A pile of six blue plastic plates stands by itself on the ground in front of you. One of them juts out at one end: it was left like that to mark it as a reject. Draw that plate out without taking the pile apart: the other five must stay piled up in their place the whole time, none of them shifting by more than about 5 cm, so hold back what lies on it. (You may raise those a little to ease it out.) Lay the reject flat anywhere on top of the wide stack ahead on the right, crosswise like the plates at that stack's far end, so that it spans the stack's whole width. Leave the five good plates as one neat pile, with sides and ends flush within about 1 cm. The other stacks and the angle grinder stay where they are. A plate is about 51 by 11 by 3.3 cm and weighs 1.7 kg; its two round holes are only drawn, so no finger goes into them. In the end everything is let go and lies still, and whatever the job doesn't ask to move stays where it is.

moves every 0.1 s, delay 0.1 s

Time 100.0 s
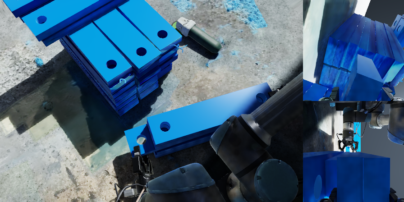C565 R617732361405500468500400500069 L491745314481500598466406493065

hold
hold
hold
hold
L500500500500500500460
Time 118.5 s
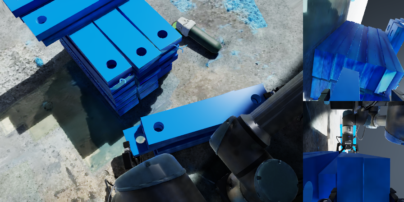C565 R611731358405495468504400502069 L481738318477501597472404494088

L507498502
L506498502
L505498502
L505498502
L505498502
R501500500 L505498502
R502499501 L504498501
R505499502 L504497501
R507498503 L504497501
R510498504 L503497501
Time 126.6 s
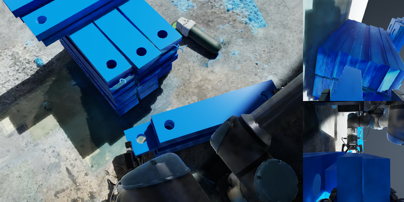C565 R621730362406503467497400499069 L483741318477500597471405494088

R500500500500500500490
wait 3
L499498500
L500496500
L500494500
R500500500499500501490 L500493500
L500492500
L500492500
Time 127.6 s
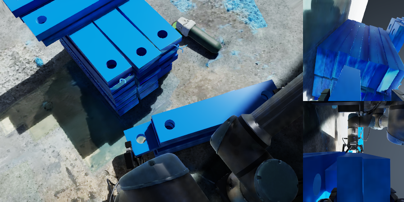C565 R621729362406503467497400500069 L483739318477501597471404494088

R501501500499500502490 L500494500
L499496500
L498497499
L497498499
L497498499
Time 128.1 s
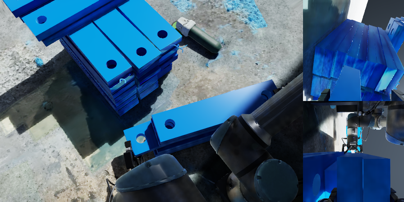C565 R621729362406502467498400500069 L483738318478501597471404494088

L496499499
L495499498
R500500500500500501490 L494499498
L493500498
L493500498
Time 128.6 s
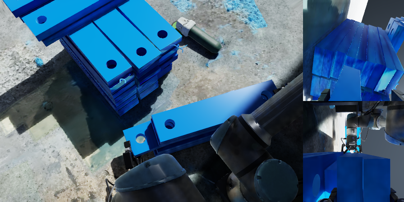C565 R621730362406501467499400501069 L482738318478501598471405494088

L493500498
L493500497
L492500497
R501500501500500501490 L492500497
R500500500 L500500500
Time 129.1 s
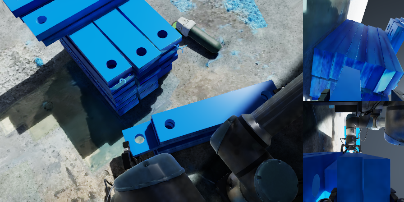C565 R621730362406500467500400501069 L481738317478500598471405494088

hold
L501501500
L501502501
L502502501
L502502501
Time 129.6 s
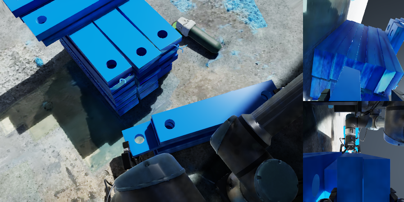C565 R621730362406499467501400501069 L481738317477501597471405494088

L502502501
L502501501
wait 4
L502499500
L502498500
R499500500 L501497500
L501497500
R497500499 L499497499
R495500498 L497497499
R492500497 L494498498
R490500497 L492498497
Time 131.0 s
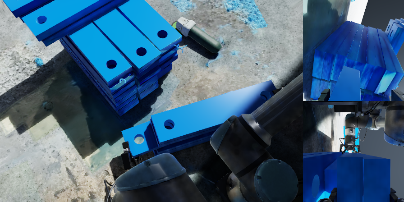C565 R620730362406499467501400501069 L480738317477501597471404494088

R489499497 L491498497
R488499496 L490499496
R488499496 L489499496
R488500496 L489499496
R488500496 L489499496
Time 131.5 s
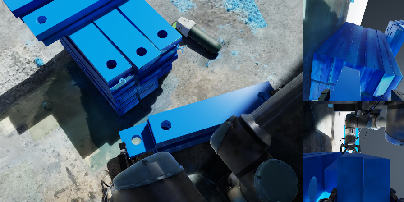C565 R617730360405499467501400501069 L477738316477501597471404494088

R488500496 L489499496
R487500496 L489500496
R487499496 L488500496
R487499496 L488500496
R488499496 L488499496
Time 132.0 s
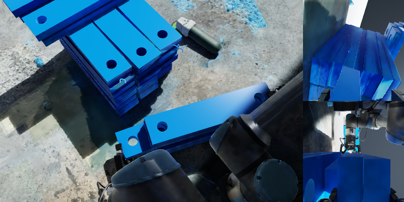C565 R613730359405499467501400501069 L474738315477501597471404494088

R489499497 L490499496
R490500497 L491499496
R493500498 L494502497
R495500499 L496505498
R497500500 L498508499
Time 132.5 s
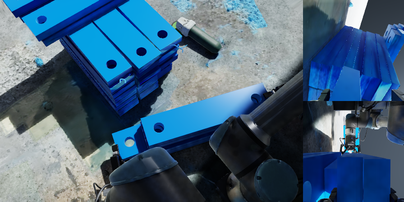C565 R610730358406499467501400501069 L471738314477501597471405494088

L499510500
R500499500 L499508500
R501499501 L500506500
R503499501 L500504500
R505499502 L499502500
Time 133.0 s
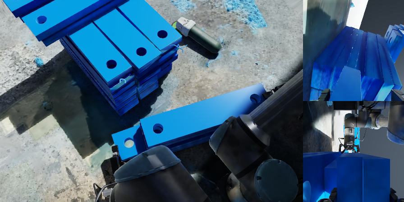C565 R610730358406499467501400500069 L471741314477500597471405494088

R507499503
R510500503
R511501504
R512501503
R512501503
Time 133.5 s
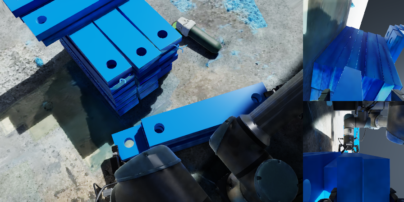C565 R612729359406499467501400501069 L471741314477500597471405494088

R512501504
R512501504
R512501504
R513501504
R513501503
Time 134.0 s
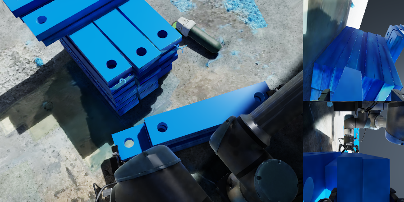C565 R615729360406499467501400501069 L471741314477500597471405494088

R513501503
R512501503
R512501504
R512501504
R512502504
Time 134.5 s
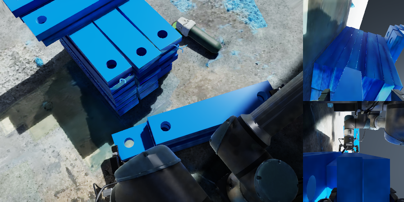C565 R617729361406499467501400501069 L471741314477501597471405494088

R513502504
R513502503
R513501503
R512501503
R512501503
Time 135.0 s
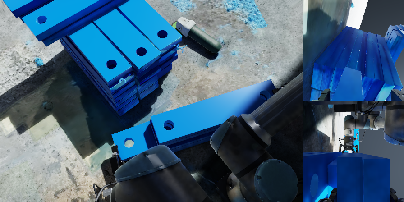C565 R621729362406499467501400501069 L471741314477501597471405494088

R512501504
R512501504
R512501503
R511501503
R508501502
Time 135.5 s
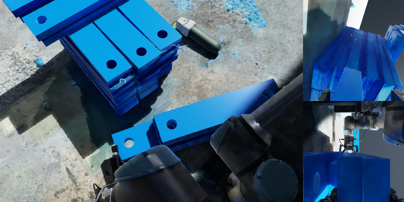C565 R623729363406499467501400501069 L471741314477500597471405494088

R506501501
R504501500
R504502500
R503502500
R503502500
R503501500
R503501500
R503501499
R503501499
R503501499
R503501499
R503501500
R503501500 L500497500
R503501500 L500494500
R503501500 L500492500
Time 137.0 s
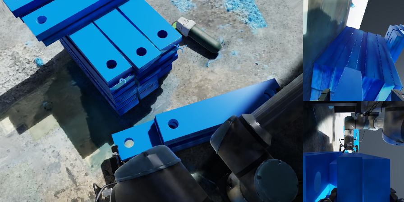C565 R624729364406499467501400501069 L471741314477501597471405494088

R503501500 L500491500
R501501499 L500492500
R500502499 L499493500
R496502498 L496495498
R493502497 L493497497
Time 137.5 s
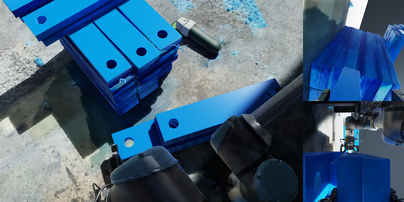C565 R624729364406499467501400501069 L471739314478501597471405494088

R489502495 L489498496
R487500495 L487498495
R485500494 L485499495
R484499494 L484499495
R483499494 L483499494
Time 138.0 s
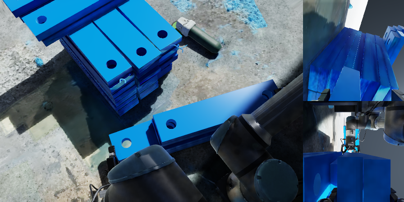C565 R621730362405499467501400501069 L467738313478501597471405494088

R483499494 L483499494
R483499494 L483499494
R483500494 L483500494
R483500494 L483500494
R483500494 L483500494
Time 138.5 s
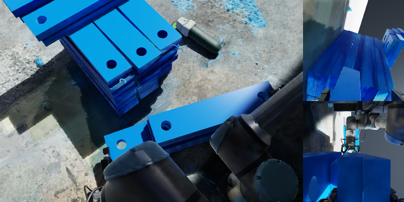C565 R616730360405499467501400501069 L462738311478501597471405494088

R482499494 L483499494
R482499494 L483499494
R484499494 L484499494
R500500500 L500500500
R500500500 L500500500
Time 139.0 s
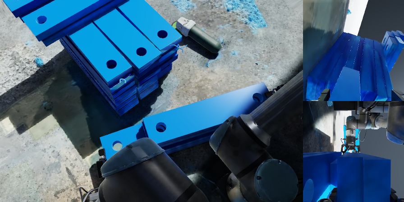C565 R612730359405499467501400501069 L459739310478501597471404494088

R503500501 L502500501
R502500501 L502500501
hold
hold
hold
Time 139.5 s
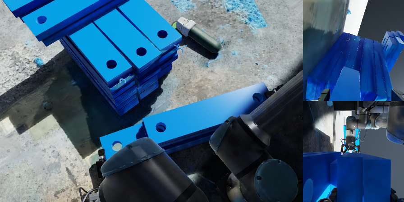C565 R612730359406499467501400501069 L459739310477501597471405494088

hold
L501502500
L501504500
L501506500
L501508500
R501500500 L500508500
L500508500
R503500501 L501506500
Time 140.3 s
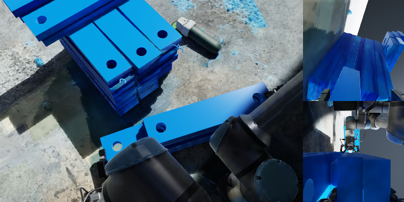C565 R612730359406499467501400501069 L460740310477500597470405493088

R504500502 L502505500
R507500502 L505503501
R508500503 L508502501
R509500503 L512502502
R510500504 L515501503
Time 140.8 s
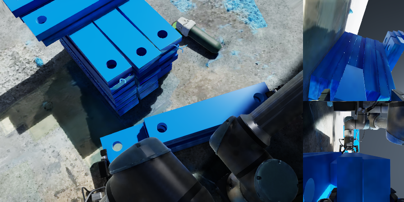C565 R614730360406499467501400501069 L461741311477500597470405493088

R510500504 L518501504
R510500504 L520500504
R510500504 L520500504
R510500504 L520500504
R511500504 L519500504
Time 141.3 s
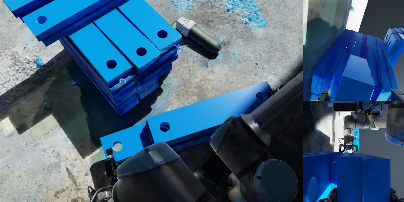C565 R616730361406499467501400501069 L467741312477500597470405493088

R511500504 L517500504
R511500504 L514500503
R510500504 L511501502
R510500504 L507499501
R510500504 L504498501
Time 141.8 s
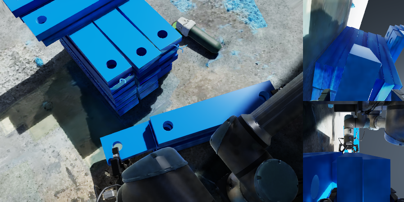C565 R619730362406499467501400501069 L472741313477500597470405493088

R510500504 L501497500
R510500504 L500498500
R510500504
R511500504
R511500504
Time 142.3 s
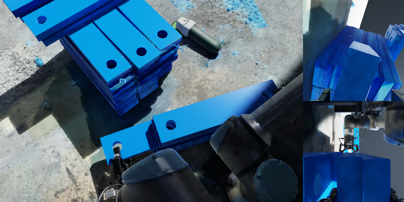C565 R622730363406499467501400501069 L473741313477500597470405493088

R511500504
R509500504
R508500503
R506500503
R504500502
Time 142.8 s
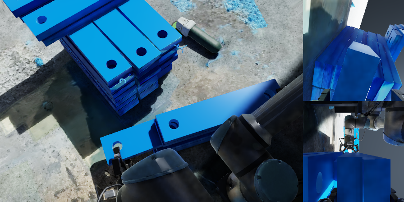C565 R625730364406499467501400501069 L472741313477500597471405494088

R503500501
R502500501
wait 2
L500497500
L500494500
L500492500
L500492500
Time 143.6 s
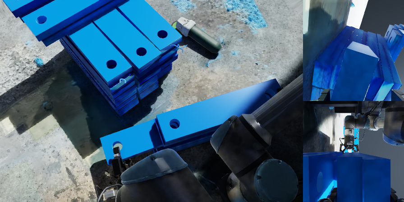C565 R625730364406499467501400501069 L472740313477501597471405494088

R500500500 L500493500
R499500500 L499494500
R497500499 L497496499
R495500498 L495497498
R492500497 L492498497
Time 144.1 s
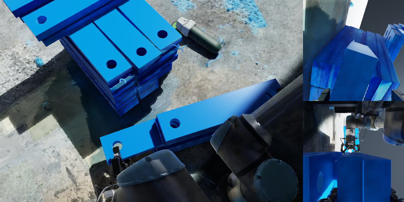C565 R625730364406499467501400501069 L472739313478501597471405494088

R490499496 L490499496
R488498496 L489499496
R487498496 L488499496
R487498496 L487500495
R486498496 L487500495
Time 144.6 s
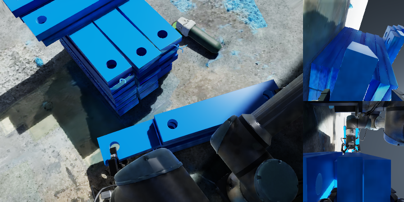C565 R622730362405499467501400501069 L469738312477501597471405494088

R486499496 L487500495
R500500500 L500500500
R500500500 L500500500
R502500501 L502501501
R502500501 L507501503
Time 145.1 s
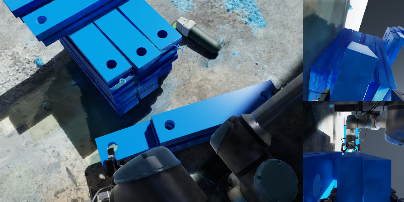C565 R620730362405499467501400501069 L468738311477501597471405494088

R506500502 L511501504
R505500502 L515501506
R505500501 L519500507
R503500500 L516500506
R501500500 L518500507
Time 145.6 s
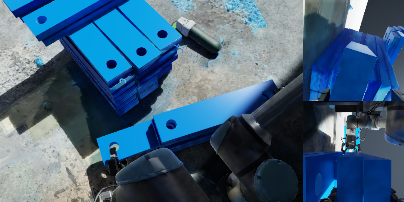C565 R622731363406500467500400500069 L470739312477501597472404494088

L515500506
R503499501 L511501504
R503499501 L508501503
R507499503 L505502502
R507499502 L509502503
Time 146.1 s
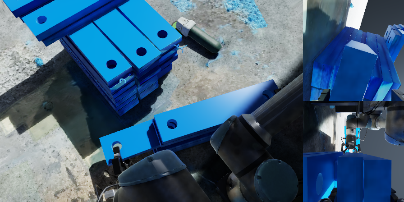C565 R623731363406500467500400500069 L473739313477501597471404494088

R505499502 L508501503
R504499501 L506501502
L505500501
L503500501
L503500501
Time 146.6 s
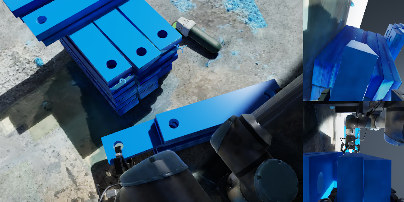C565 R624731363406499467500400500069 L474740313477501597471404494088

L502500501
L502500501
L502498501
R499499500 L502496501
R499499499 L502495501
R498498499 L502493501
R497498499 L502494501
R495498499500500501490 L502495501
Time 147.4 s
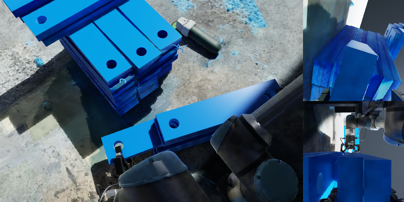C565 R624730363406499467501400501069 L474739313477501597471404494088

R495498499 L501496500
R495498499 L501498500
R493498498 L499498499
R492499498 L497499499
R490499497 L495499498
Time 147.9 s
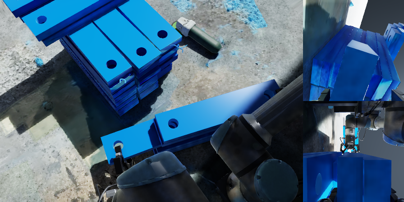C565 R623730363405498467502400501069 L474738313477501597471404494088

R488499497 L493499498
R487499496 L492499497
R487499496 L491500497
R487499496 L490500496
R487499496 L490500496
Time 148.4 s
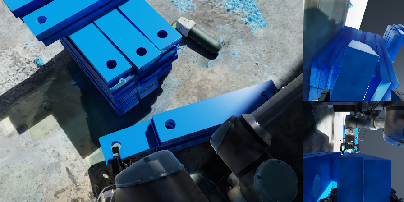C565 R620730361405498467502400501069 L471738312477501597471404494088

R487499496 L490500496
R486499496 L490500496
R486499496 L490500496
R486499496 L490500496
R486499496 L490500497
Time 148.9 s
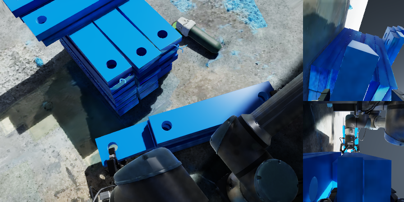C565 R617730360405498467502400501069 L468738311477501597471404494088

R486499496 L490500497
R486499496 L490500497
R487499496 L491500496
R487499496 L491499496
R487499496 L491499496
